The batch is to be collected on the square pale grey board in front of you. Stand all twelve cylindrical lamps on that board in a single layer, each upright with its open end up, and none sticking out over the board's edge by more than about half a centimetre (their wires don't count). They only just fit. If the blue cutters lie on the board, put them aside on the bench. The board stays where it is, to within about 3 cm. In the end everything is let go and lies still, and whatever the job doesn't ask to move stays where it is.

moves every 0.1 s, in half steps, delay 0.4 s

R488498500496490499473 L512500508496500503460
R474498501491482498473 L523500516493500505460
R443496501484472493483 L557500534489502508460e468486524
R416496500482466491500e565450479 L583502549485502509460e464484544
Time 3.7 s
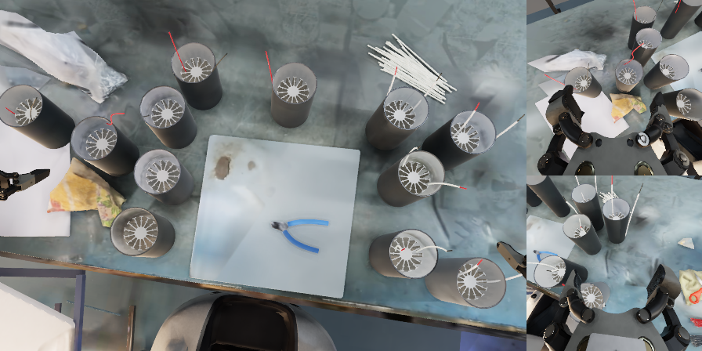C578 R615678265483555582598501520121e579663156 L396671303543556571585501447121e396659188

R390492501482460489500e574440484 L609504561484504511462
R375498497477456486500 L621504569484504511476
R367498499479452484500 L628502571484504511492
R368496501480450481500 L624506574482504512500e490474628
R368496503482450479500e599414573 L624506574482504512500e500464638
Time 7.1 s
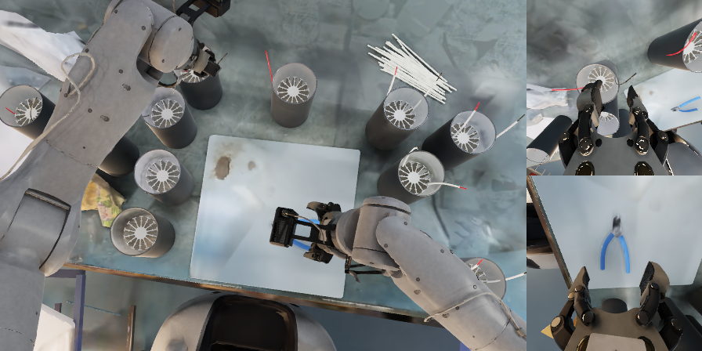C578 R525718269467594510522498598095e598651207 L471689349518594529586499448041e420636262

R497522494
R499518494
R497512496500500500460
R497508496500500500460
R497504494500500500460
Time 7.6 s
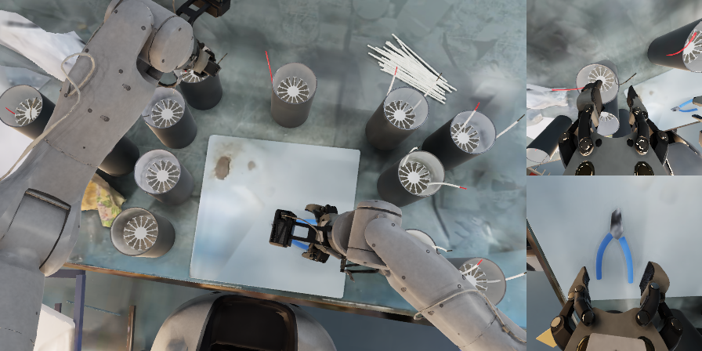C578 R525728269467594510522498598095e596653206 L471689349518594529586499448041e420636262

R497504494498500500460
R497504494498500500460
R497504496498500500460
R497496496
R497486496
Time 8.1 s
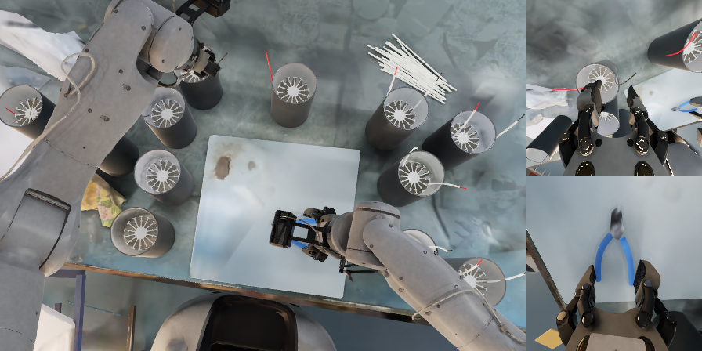C578 R525729269467594510522497598071e596654206 L471689349518594529586499448041e420636262

R497468496
R500454502
R501458504
R501466504
R502482502
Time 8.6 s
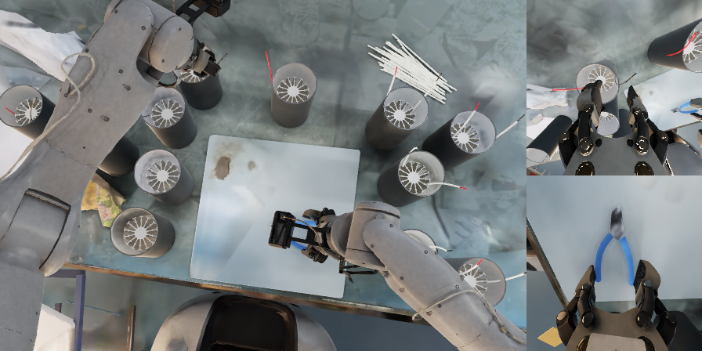C578 R525727268467594509522499598071e596654206 L471689349518594529586499448041e420636262

R500494502
hold
hold
hold
R500486500 L504518499
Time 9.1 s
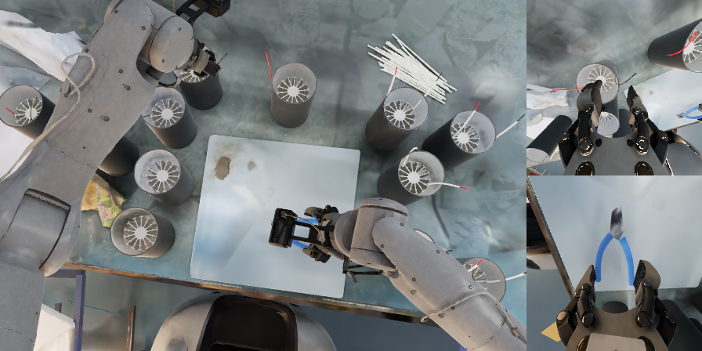C578 R525720269466594509522498598071e598652207 L471689349518594529586499448041e420636262

R500472500 L506536501
R500436502 L506556497
R500410502 L503564495
R505380507 L501552496498500500486
R512368508 L501538496498500500487
R529386515506506501490e540438517 L502518498500500500464
R542410516506514501490e545432504 L501510496500500502471
